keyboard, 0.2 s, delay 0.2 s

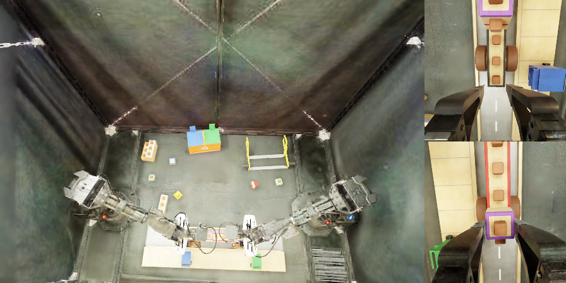R 118 1123 97, -33 94 0, 3 1 100, 31. L -116 1146 106, 18 98 1, -3 2 -100, 32. Camera 1240, 0 90 44, 100 0 0

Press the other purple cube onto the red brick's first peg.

R> a13 f1 x31 L> d1 r26 w8 q2
